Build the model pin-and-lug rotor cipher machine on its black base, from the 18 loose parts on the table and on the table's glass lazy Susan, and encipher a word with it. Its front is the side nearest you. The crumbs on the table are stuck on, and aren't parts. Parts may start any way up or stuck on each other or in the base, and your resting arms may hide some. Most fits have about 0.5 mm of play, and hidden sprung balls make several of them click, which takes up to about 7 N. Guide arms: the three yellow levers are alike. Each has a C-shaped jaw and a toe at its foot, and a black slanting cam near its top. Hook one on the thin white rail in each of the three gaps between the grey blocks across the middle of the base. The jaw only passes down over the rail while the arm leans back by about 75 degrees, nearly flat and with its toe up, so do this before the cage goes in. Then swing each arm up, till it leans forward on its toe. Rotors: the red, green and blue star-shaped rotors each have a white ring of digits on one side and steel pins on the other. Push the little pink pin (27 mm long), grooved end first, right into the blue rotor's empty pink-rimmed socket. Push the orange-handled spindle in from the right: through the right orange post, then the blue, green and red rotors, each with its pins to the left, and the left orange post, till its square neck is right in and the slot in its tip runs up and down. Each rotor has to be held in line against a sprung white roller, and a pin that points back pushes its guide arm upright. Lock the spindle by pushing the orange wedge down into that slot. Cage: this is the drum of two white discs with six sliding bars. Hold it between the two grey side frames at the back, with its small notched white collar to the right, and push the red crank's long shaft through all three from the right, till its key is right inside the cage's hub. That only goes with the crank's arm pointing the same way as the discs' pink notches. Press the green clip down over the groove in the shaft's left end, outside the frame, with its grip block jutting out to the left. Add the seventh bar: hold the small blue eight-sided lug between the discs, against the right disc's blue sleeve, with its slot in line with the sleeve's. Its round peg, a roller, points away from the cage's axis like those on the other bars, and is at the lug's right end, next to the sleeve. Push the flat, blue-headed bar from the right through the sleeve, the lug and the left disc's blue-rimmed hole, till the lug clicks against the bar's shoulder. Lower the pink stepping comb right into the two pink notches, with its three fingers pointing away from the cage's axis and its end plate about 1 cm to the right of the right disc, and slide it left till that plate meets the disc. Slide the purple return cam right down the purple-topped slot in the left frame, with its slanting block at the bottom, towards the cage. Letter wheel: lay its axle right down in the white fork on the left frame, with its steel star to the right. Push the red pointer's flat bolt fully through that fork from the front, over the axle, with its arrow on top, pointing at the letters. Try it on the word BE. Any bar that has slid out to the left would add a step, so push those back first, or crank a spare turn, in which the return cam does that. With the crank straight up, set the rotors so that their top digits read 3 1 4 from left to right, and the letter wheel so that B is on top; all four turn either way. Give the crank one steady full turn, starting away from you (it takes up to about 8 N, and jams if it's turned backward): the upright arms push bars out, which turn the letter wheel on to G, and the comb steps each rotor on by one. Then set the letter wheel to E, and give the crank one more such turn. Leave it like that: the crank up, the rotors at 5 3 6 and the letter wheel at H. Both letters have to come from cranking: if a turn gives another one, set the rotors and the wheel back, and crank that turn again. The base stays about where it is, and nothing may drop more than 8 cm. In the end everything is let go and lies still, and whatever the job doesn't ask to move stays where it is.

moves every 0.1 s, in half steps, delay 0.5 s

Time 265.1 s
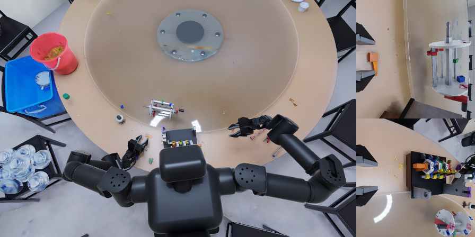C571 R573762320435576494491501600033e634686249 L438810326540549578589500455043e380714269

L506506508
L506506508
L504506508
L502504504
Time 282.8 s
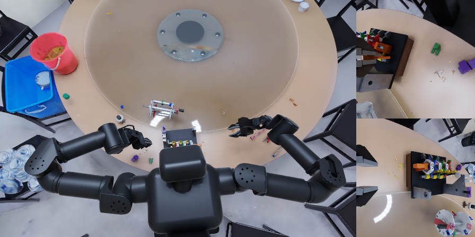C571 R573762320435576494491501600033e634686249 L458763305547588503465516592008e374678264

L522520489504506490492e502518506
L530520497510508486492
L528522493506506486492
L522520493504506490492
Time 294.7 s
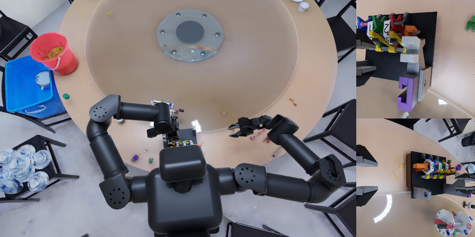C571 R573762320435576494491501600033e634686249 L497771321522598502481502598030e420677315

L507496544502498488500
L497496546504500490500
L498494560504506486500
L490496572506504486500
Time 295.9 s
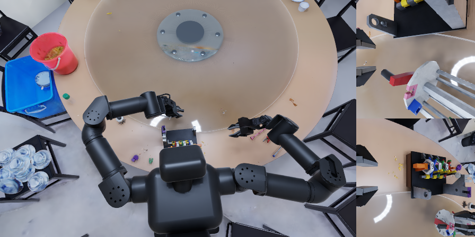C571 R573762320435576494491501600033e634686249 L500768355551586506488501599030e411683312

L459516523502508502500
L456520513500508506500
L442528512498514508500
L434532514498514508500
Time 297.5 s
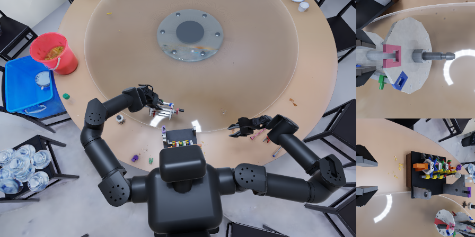C571 R573762320435576494491501600033e634686249 L470781370544590495515498599030e408689310

L494506498
L498504498
L498504498
L498504496
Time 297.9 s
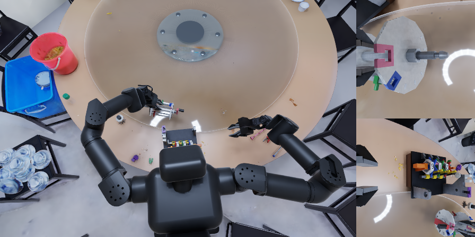C571 R573762320435576494491501600033e634686249 L468782370543590494517498599030e408689310

L498502498
hold
hold
hold
L506514498500502502500
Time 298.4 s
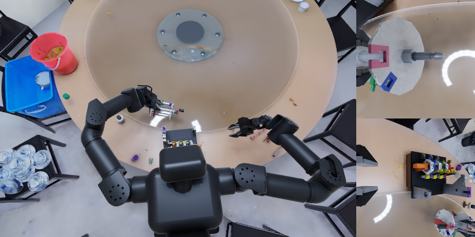C571 R573762320435576494491501600033e634686249 L467783370543590493517499598030e408690310

L510524498
L512526498
L508520500500500502500
L508516500
L504508500
L502508500
L502510500
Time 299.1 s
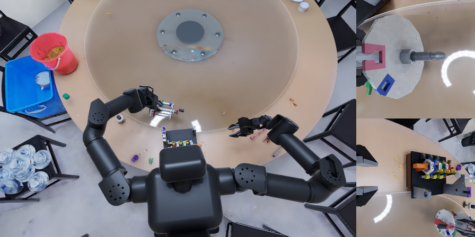C571 R573762320435576494491501600033e634686249 L468786370542590493519499598030e409691311

L504512498
L504512500
L504510500
L502506500
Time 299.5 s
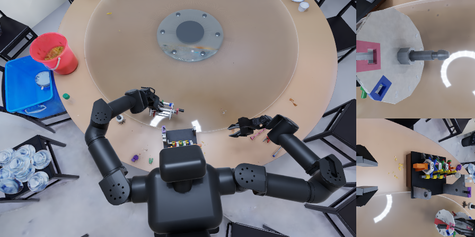C571 R573762320435576494491501600033e634686249 L470789370541591493519499598030e411693312

hold
hold
hold
L500500500500500500470
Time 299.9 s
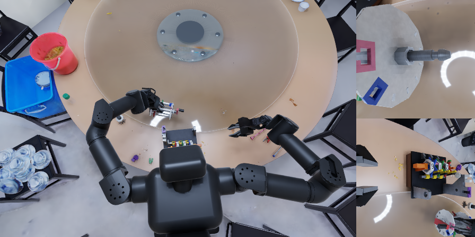C571 R573762320435576494491501600033e634686249 L470791369541591493519499598030e412694312

L500500500500500500470
L500500500500500500481
L500500500500500500480
L500500500500500500480
hold
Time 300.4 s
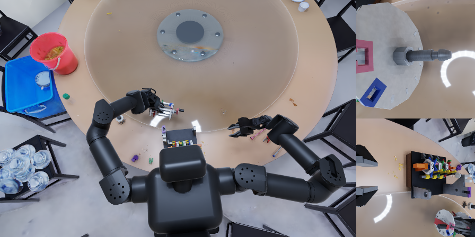C571 R573762320435576494491501600033e634686249 L471792369541591493519499598025e412694312

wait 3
R486502510500502498517
R471502519500504494517
R449500530500504494511
R439500536502504494500
R453500525502500494500
R453500525500502494500
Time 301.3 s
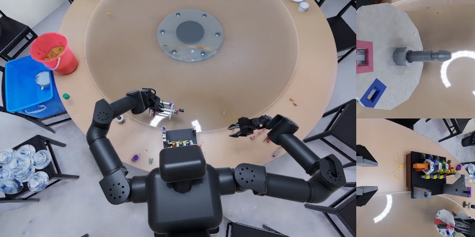C571 R573763321436576494492501600036e634686250 L471792369541591493519499598020e412694312

R443502534500506492500
R435502534500502492500
R437502536500502492500
R437504538502504492500
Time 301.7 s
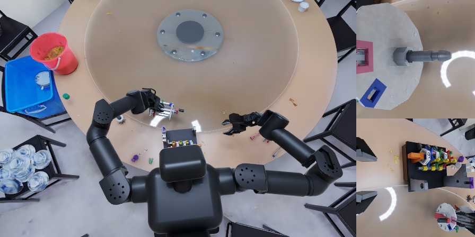C571 R564763327439580496496501600049e634687258 L471792369541591493519499598020e412694312

R437502536502504492500
R437504534500504492500
R437504538500504492500
R437504538502504492500
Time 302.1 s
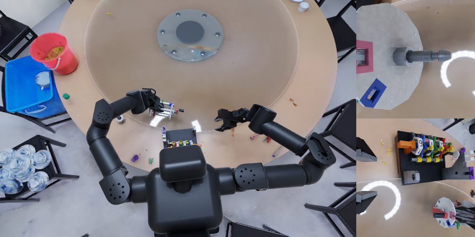C571 R553765333444583498500503600049e632689270 L471792369541591493519499598020e412694312

R439506538502504492500
R439506536500504492500
R439506538500506492500
R437508538500506492500
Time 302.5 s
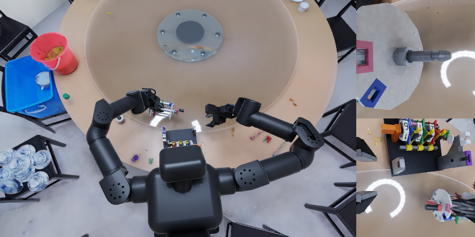C571 R540766340449586500505503600049e626690287 L471792369541591493519499598020e412694312

R437512536500504492500
R439512534500504492500
R439514534500506492500
R439516534500506492500
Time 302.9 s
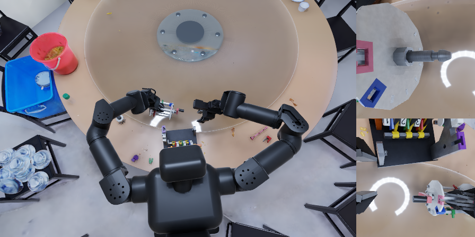C571 R528768348455589502509502600049e615691303 L471792369541591493519499598020e412694312

R445516530500504494500
R465510519e457518519
R472512515500502496500e466520513
R472518513
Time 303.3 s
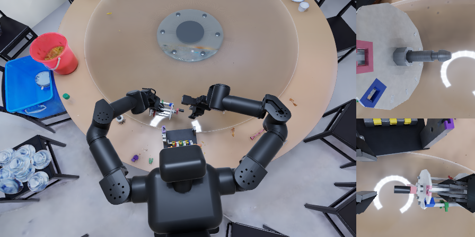C571 R515770355461592503513502599049e602692315 L471792369541591493519499598020e412694312

R472516511500502498500
R480514511
R482512507
R486510506500502498500
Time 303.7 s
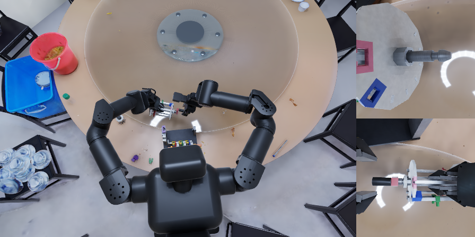C571 R506773361465593505516501599049e590695322 L471792369541591493519499598020e412694312

R490508504
R490506502
R492506504
R492506504
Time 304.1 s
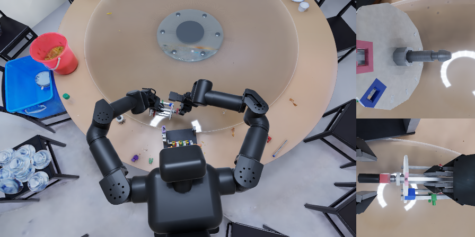C571 R501776363466594505517501598049e584697324 L471792369541591493519499598020e412694312

R492506502
R494506500
R496504500
hold
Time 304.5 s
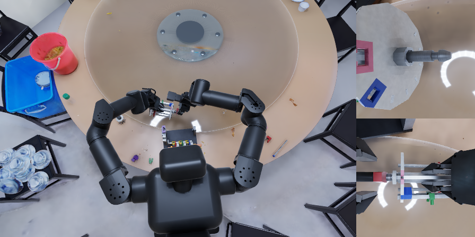C571 R499778364467594505518501598049e582698325 L471792369541591493519499598020e412694312

hold
hold
R494514498
R490524498502500498500
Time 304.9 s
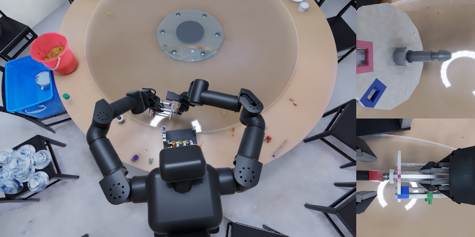C571 R498778365467594505518501598049e580699325 L471792369541591493519499598020e412694312

R492528498
R492522500
R494516500
R496508500
R498508500
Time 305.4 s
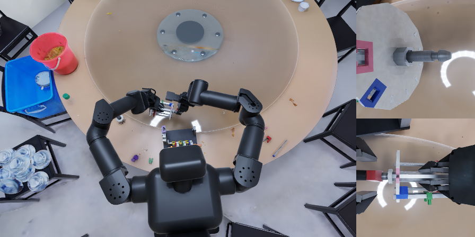C571 R497780365467594506518500598049e579699325 L471792369541591493519499598020e412694312

R498510500
R498512500
R498510502
R496510500
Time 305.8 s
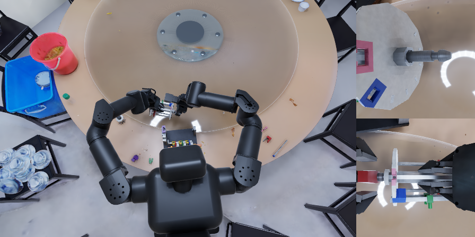C571 R496784365468594506518500598049e577702326 L471792369541591493519499598020e412694312

R496508500
R498504500
hold
hold
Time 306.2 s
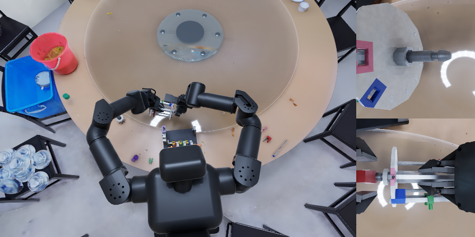C571 R495786365468594506518500598049e577702326 L471792369541591493519499598020e412694312

hold
R500500500502500500460
R500500500502500500460
R500500498500500500462
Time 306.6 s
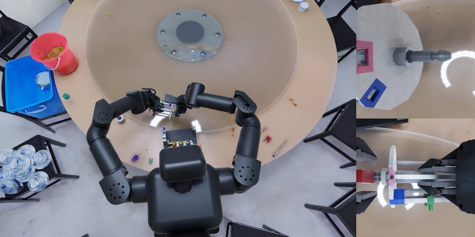C571 R495787365468594506518500598049e576703326 L471792369541591493519499598020e412694312

R502500500500500500477
R502500500500500500476
R500500500500500500476
hold
hold
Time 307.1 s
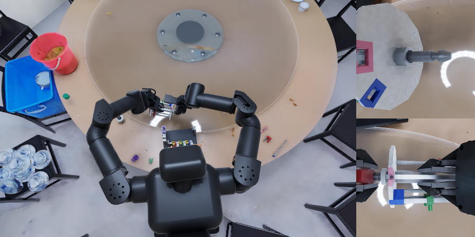C571 R495787365468594507518499598023e576703325 L471792369541591493519499598020e412694312

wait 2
R506500500
R512500498
R516502498
R516502498
R516502498
R518500497
R524502495
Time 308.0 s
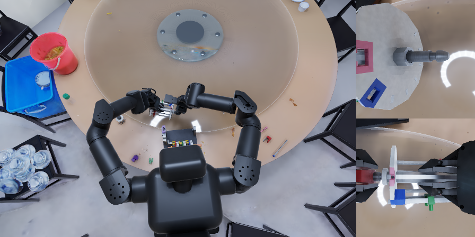C571 R496787365468594507518499598024e577703325 L471792369541591493519499598020e412694312

R530502495
R536502493
R542502493
R540502493
